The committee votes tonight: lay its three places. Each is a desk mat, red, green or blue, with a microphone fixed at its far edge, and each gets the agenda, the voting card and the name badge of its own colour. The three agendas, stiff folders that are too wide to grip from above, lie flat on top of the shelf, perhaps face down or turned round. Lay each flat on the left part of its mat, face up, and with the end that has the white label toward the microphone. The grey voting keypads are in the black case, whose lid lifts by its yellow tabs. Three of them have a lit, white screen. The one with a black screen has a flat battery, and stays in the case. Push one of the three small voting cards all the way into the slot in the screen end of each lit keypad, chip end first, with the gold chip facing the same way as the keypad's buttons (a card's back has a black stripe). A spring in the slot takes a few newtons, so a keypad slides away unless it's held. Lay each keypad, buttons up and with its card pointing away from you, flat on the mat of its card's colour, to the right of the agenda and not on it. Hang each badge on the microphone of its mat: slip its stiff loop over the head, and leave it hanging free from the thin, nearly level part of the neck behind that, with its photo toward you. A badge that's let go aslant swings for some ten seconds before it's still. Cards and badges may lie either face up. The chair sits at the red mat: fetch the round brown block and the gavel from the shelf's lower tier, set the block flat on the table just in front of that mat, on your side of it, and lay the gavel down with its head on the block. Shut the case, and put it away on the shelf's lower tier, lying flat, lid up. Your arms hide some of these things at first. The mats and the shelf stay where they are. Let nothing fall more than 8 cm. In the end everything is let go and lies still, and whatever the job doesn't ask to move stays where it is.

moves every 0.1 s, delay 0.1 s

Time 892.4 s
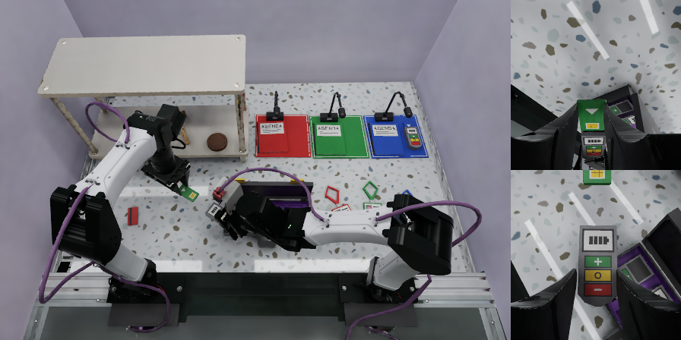C560 R472713337425548546554502584040 L443712354492600503553501585029

R500495501 L504506495
R501496501 L504506495
R501497500 L504506495
R501497500 L503506495
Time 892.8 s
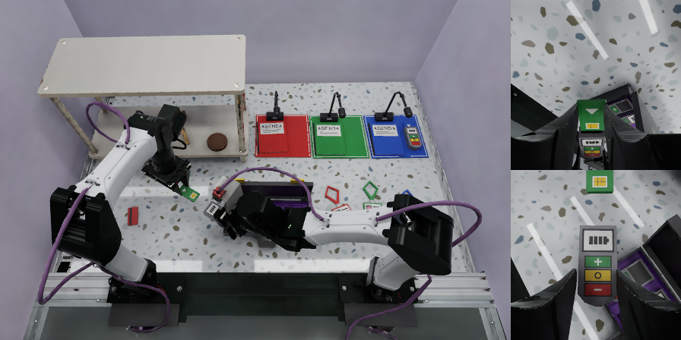C560 R472712337425547546554503584040 L444712354492600503553501585029

L501505496
L500504499
R501502500
R502503500
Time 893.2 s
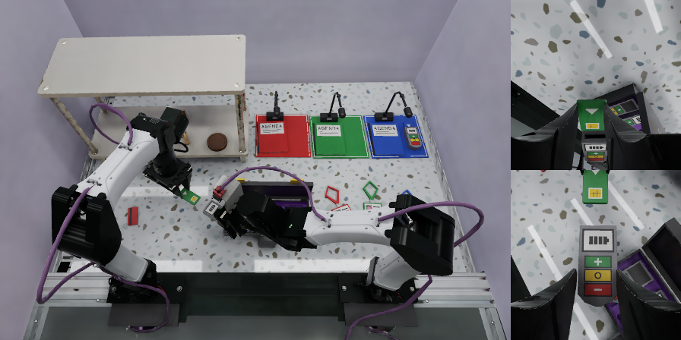C560 R471711337424546547554503584040 L444713352492600501554503584029

R502503500
R502503500
R502502501
R502503501
R502502500
R502502500
R501502500
R501502500
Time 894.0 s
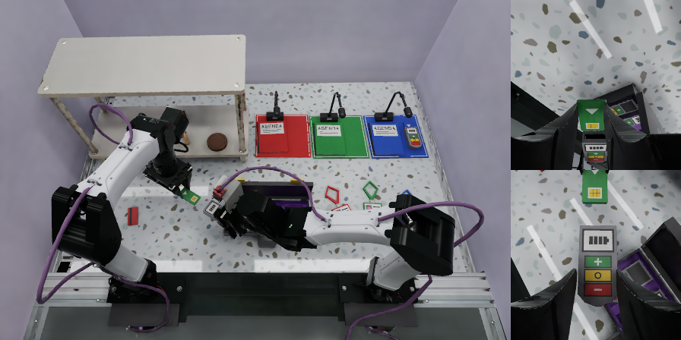C560 R472712337425546547554503584040 L444713353492600502554503584029

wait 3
L503501499
L506503499499500498490
L509504498498500497490
L511504498498500496490
L512504498498500496490
